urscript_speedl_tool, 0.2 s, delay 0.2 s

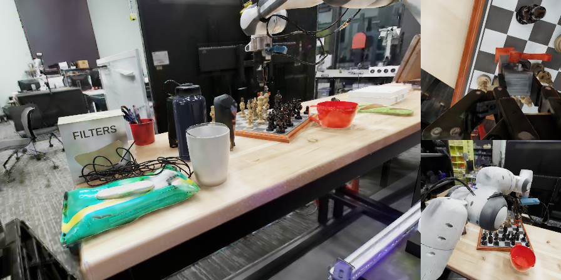R 230 121 1081, 2 100 -1, -37 -1 -93, 30. Camera 259, -2 31 95, 100 8 0

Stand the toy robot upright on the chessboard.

speedl(in_tool([0.000, 0.001, 0.036, 0.00, 0.00, 0.00]), a=5)
rq_move(254)
